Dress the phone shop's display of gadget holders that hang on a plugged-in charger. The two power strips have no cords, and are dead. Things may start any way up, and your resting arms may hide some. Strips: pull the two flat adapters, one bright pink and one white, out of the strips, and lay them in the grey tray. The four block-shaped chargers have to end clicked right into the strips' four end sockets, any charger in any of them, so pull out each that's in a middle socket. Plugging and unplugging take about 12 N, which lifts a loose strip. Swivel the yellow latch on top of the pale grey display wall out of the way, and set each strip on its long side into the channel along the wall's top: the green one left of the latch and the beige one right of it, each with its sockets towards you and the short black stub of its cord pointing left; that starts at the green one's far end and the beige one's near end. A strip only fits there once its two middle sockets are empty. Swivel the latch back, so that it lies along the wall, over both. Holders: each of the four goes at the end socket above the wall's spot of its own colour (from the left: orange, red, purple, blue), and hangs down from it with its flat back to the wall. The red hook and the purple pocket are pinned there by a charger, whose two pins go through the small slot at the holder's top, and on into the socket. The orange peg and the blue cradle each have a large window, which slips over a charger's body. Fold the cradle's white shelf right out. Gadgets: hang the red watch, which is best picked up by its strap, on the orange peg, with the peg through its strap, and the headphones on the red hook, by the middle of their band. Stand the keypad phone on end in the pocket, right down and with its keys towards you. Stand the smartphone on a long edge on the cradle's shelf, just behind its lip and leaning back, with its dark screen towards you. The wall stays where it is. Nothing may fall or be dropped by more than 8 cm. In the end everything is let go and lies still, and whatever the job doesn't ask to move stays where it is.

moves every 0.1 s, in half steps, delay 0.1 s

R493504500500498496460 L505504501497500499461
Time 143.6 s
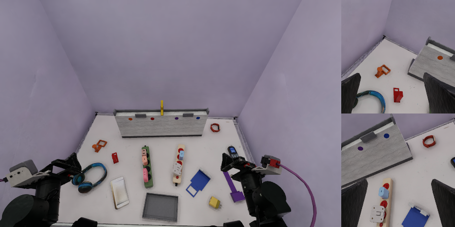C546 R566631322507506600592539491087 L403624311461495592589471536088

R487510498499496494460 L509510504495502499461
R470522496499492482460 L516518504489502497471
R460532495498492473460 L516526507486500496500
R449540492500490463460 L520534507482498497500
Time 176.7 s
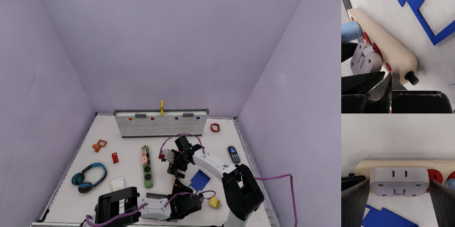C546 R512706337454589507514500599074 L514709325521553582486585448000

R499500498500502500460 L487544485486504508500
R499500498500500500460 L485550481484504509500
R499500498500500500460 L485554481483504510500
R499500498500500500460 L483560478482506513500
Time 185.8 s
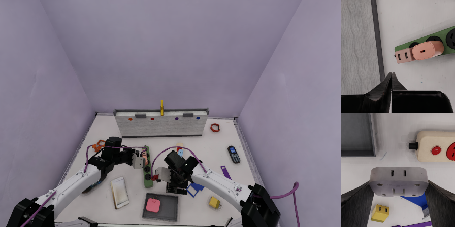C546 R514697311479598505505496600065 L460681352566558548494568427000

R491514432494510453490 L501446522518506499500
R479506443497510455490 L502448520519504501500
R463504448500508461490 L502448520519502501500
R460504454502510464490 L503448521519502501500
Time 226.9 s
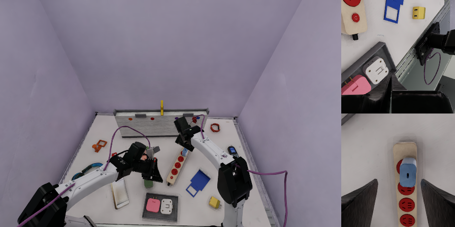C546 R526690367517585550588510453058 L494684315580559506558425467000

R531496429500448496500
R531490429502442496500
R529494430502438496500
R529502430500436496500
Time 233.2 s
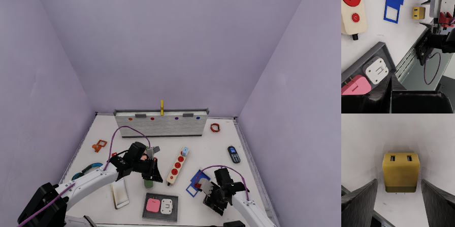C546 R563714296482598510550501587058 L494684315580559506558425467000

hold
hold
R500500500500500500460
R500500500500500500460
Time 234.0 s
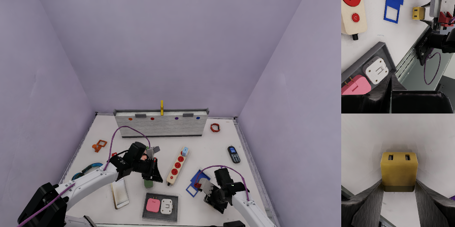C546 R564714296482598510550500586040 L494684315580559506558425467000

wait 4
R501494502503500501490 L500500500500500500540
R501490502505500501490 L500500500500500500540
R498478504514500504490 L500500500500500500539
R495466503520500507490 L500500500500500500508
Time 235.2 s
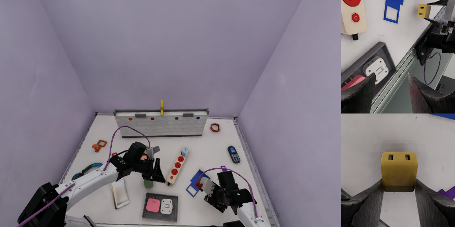C546 R561707299477594527550487586040 L494684315580559506558425467045

R418474515509500532490 L510504501
R412474528511502535490 L515506503
R408472537512504537490 L517508506502500503500
R399470542514502540490 L518510508
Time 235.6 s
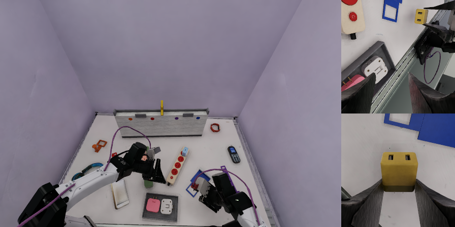C546 R550704300465589531549489587040 L494684314580559505557425466045

R392468544515502542490 L522514510502498508500
R390466545516502544490 L523518512502496508500
R390466545515502542490 L525520516502496508500
R390466545516502544490 L524522514502496508500
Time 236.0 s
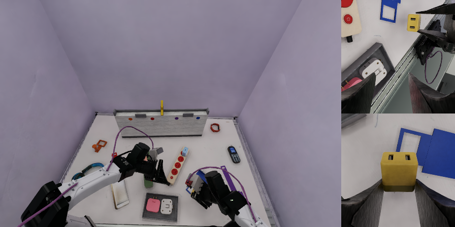C546 R537702304452581534549492587040 L497684314580560504557426464045

R394466545515502542490 L522522515501494506500
R400464544517500541490 L521518516501494506500
R420462537516502535490 L516514516500494504500
R428462535515500533490 L516514516502494503500
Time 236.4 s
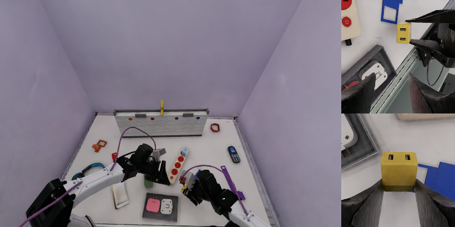C546 R525701307442573536550497587040 L500686314578562504559428463045

R436466530514500529490 L513512515502494503500
R442470527512500525490 L514514513
R447472524511498524490 L512514514
R453472523510498522490 L512514514
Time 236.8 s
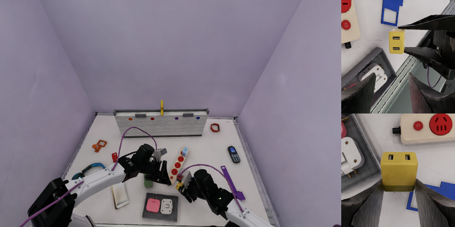C546 R518699310436566538550499586040 L501686314578562505559428463045

R462474522511500519490 L510514513
R463476517510498517490 L511512512
R462476515510498517490 L511510512
R463476517509498516490 L511512512
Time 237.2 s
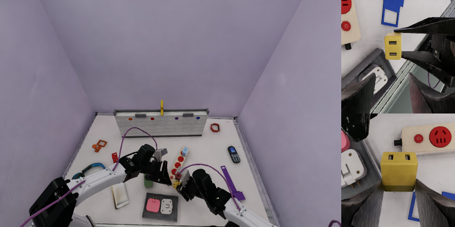C546 R515698311433562540551499586040 L501687314578562505559429463045

R468478516508498514490 L510512513
R474478515507498512490 L510512513
R477478513507498512490 L508510514
R479476512509498511490 L507510512
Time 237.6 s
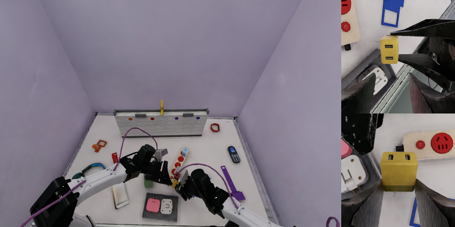C546 R513698312431561540550500586040 L502688314578562505560429463045

R481476511509498511490 L507510512
R483478510508498509490 L507510512
R483482507505498509490 L506508510
R487486505504498507490 L504504507
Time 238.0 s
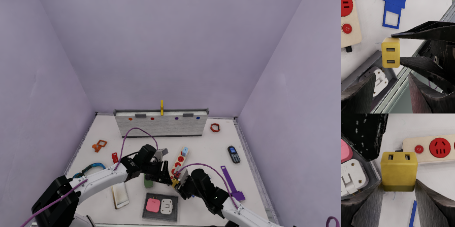C546 R512697313430558541550500586040 L502688315577563506560429464045

R492490502 L502500503
R497494502
hold
hold
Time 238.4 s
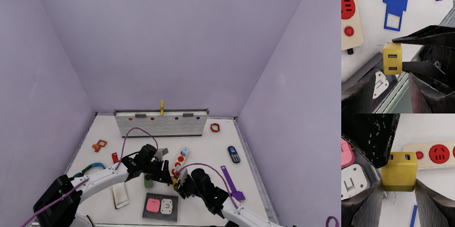C546 R510696313428556541550500587040 L503689316577563507561429464045

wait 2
L505500501498502501500
L509502504
L511504503
L505510497
L501512495
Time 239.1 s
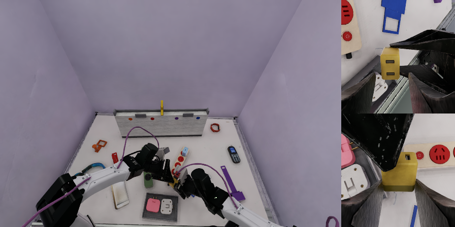C546 R510695313428556541549500587040 L504689317577563507561429464045

L502510496
L503510498
L504510500
L504510500
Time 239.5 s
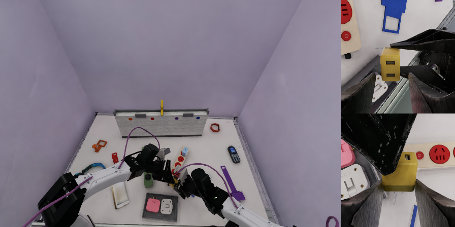C546 R510695313428556541549500587040 L505690317577563506561429464045

L504508500
L507508500
L507508500
L507508500
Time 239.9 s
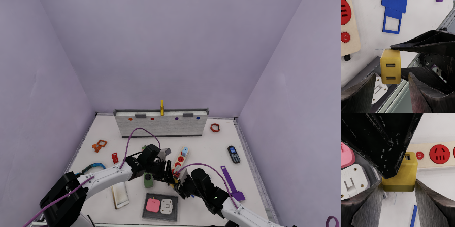C546 R510696313428556541549500587040 L506691316577564506561429464045

L505506501
L505506501
L506506503
L506506503
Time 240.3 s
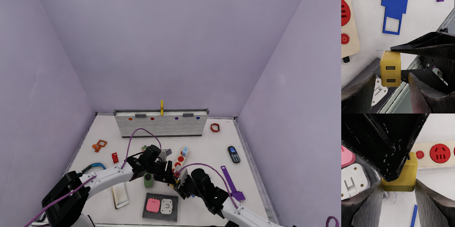C546 R510696313428556541549500587040 L507691316577564505561429464045

L506506503
L508506502
L507506500
L507506500
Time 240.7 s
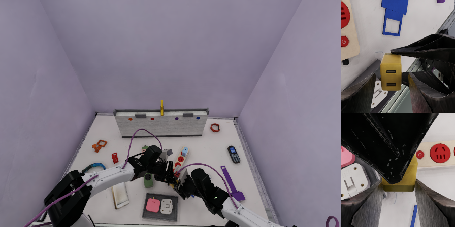C546 R510696313428556541549500587040 L508692317577564505561429464045

L505506501
L506506503
L506506503
L506506503
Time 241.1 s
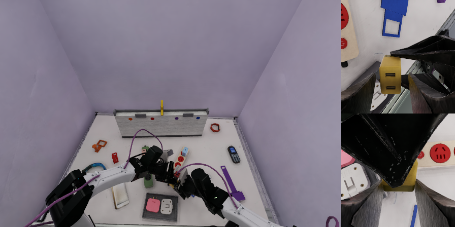C546 R510696313428556541549500587040 L509693316577564505561429464045

L505506501
L505506501
L507506500
L505504501
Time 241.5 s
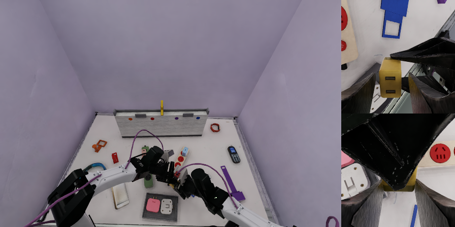C546 R510696313428556541549500587040 L510694317577564505561429464045

L504504502
hold
hold
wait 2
L498500501500500500460
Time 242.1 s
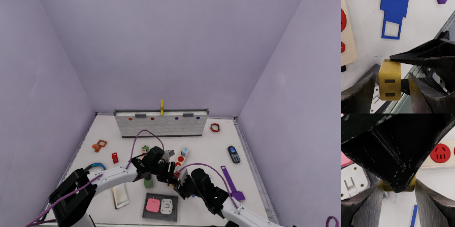C546 R510696313428556541549500587040 L510694317577564506561429464045

L498500501500500500460
L498500501500500500466
L500500500500500500475
L500500500500500500475
